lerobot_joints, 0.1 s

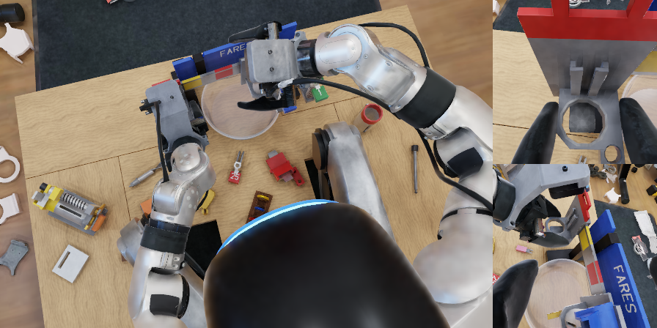R joints -62 -53 30 0 27 26 44, 359 -60 427, 42 70 -58, 90 -26 35, 85. L joints -50 23 -30 12 -53 33 42, 391 56 291, 81 -4 -59, -4 -100 1, 49. Camera 118 34 942, 21 -9 -97, -38 -92 0
{"right_j1.pos": -61.9, "right_j2.pos": -53.5, "right_j3.pos": 30.0, "right_j4.pos": -0.4, "right_j5.pos": 26.7, "right_j6.pos": 25.9, "right_j7.pos": 43.7, "right_grip.pos": 100, "left_j1.pos": -49.9, "left_j2.pos": 23.0, "left_j3.pos": -30.5, "left_j4.pos": 12.2, "left_j5.pos": -53.2, "left_j6.pos": 32.5, "left_j7.pos": 41.8, "left_grip.pos": 58}

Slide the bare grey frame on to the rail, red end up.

{"right_j1.pos": -61.9, "right_j2.pos": -53.5, "right_j3.pos": 30.0, "right_j4.pos": -0.4, "right_j5.pos": 26.7, "right_j6.pos": 25.9, "right_j7.pos": 43.7, "right_grip.pos": 100, "left_j1.pos": -50.4, "left_j2.pos": 21.2, "left_j3.pos": -31.4, "left_j4.pos": 12.4, "left_j5.pos": -52.8, "left_j6.pos": 32.1, "left_j7.pos": 41.9, "left_grip.pos": 8}
